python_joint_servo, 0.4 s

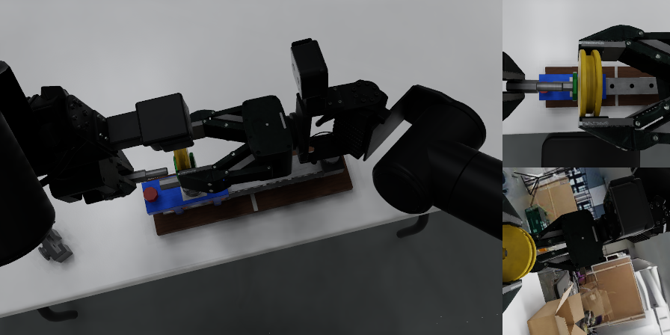R joints -38 -16 66 -59 -52 -14 54, 415 109 208, -3 100 1, 96 3 -27, 56. L joints -75 53 -97 -111 24 53 -44, 411 190 179, 1 -18 -98, -100 -2 0, 14. Camera 212 70 825, 27 -5 -96, -19 -98 0
right.servo_j([-0.655, -0.288, 1.145, -1.026, -0.907, -0.242, 0.945])
right.gripper.move(0.056)
left.servo_j([-1.313, 0.920, -1.689, -1.945, 0.411, 0.922, -0.776])
left.gripper.move(0.014)

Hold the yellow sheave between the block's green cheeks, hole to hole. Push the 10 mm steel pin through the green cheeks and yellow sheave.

right.servo_j([-0.650, -0.252, 1.145, -0.951, -0.900, -0.275, 0.976])
right.gripper.move(0.015)
left.gripper.move(0.000)
